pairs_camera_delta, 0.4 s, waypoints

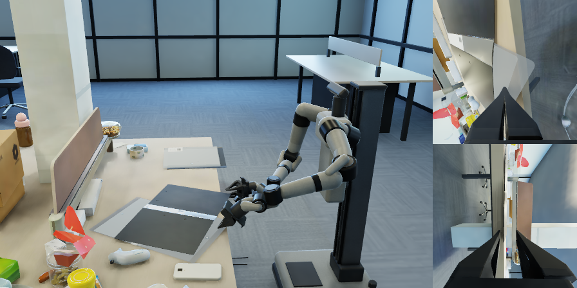R 53 221 1801, -91 14 -39, 0 -94 -35, 30. L 14 316 1532, -67 64 38, 71 69 10, 0. Base. Camera 834, 0 -94 -34

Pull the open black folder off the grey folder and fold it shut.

R: position x=-14 y=-1 z=-5 rotation rx=-0.3 ry=+0.2 rz=+0.1 grip=-30 | L: position x=+3 y=+5 z=+3 rotation rx=+0.1 ry=+0.5 rz=-1.2
